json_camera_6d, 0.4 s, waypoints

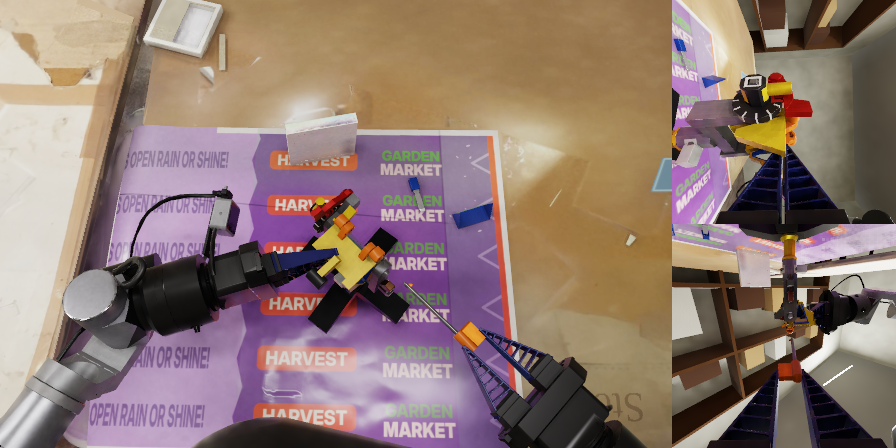R 163 139 637, -70 -65 30, -72 66 -23, 27. L -7 36 693, 95 -32 5, -5 -30 -95, 5. Camera 862, 0 -34 -94
{"right": {"position": [0.163, 0.139, 0.637], "rotation": [0.046, 0.370, 0.928, -0.717, 0.659, -0.227], "gripper": 0.027}, "left": {"position": [-0.007, 0.036, 0.693], "rotation": [-0.318, -0.900, 0.298, -0.048, -0.298, -0.953], "gripper": 0.005}}

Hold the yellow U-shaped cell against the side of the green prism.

{"right": {"position": [0.154, 0.131, 0.641], "rotation": [0.047, 0.370, 0.928, -0.717, 0.659, -0.226], "gripper": 0.000}, "left": {"position": [-0.007, 0.036, 0.693], "rotation": [-0.318, -0.900, 0.298, -0.048, -0.299, -0.953], "gripper": 0.000}}
